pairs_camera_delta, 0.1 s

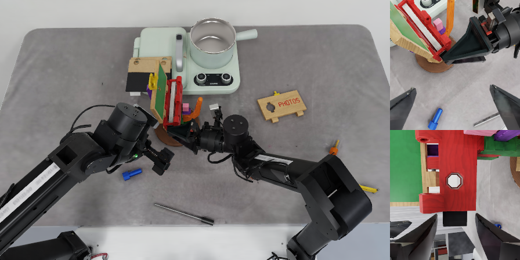R -60 12 796, -95 -16 27, 18 43 88, 47. L -102 29 702, 35 -7 93, 79 56 -25, 91. Camera 873, 0 -42 -91

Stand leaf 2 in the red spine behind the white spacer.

R: position x=-3 y=+7 z=-5 rotation rx=-0.1 ry=-1.7 rz=-2.3 grip=+1 | L: grip=+1
